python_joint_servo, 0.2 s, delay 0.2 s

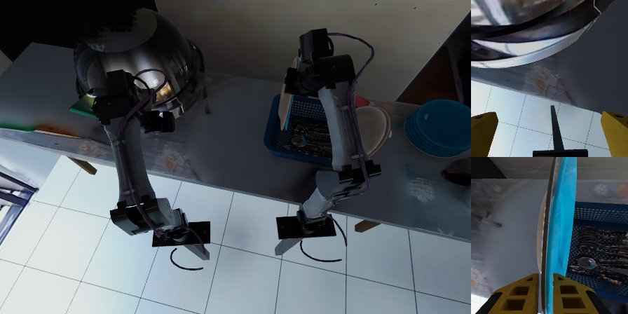R joints 9 92 119 -81 0 20, 355 -175 365, 59 8 -80, -14 -97 -20, 8. L joints 12 78 98 -84 7 11, 277 270 310, 45 -3 -89, -1 -100 2, 93. Camera -186 26 934, 47 -1 -88, -5 -100 -2
right.servo_j([0.154, 1.601, 2.074, -1.410, 0.008, 0.355])
right.gripper.move(0.008)
left.servo_j([0.214, 1.364, 1.710, -1.468, 0.120, 0.197])
left.gripper.move(0.093)

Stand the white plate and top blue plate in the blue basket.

right.servo_j([0.154, 1.621, 2.088, -1.452, 0.005, 0.356])
right.gripper.move(0.000)
